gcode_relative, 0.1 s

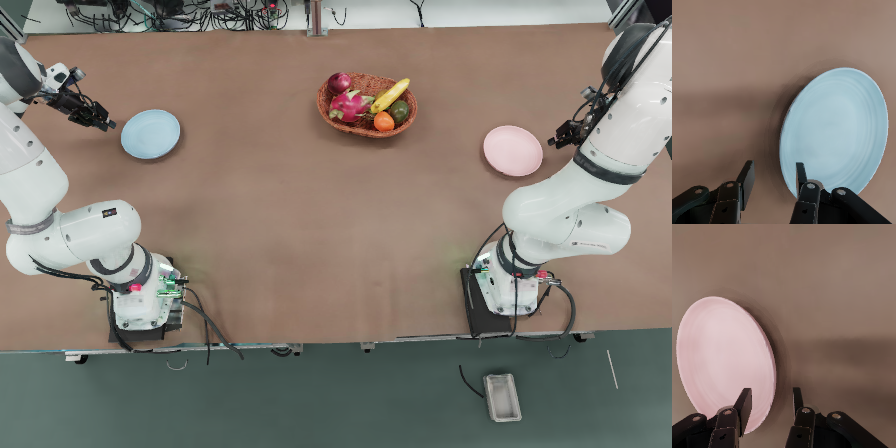R 386 -768 70, -1 49 -87, -3 -87 -49, 37. L 503 708 69, -4 -46 -89, -4 -88 46, 37. Camera -301 -8 1137, 37 -2 -93, -4 -100 1

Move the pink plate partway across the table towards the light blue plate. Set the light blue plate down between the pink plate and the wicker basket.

T1 G91 G1 X0.3 Y0.4 Z-0.4 A0.1 B0.0 C-0.1 S37.4
T2 G91 G1 X0.4 Y-0.7 Z0.2 A-0.3 B0.0 C0.1 S37.5
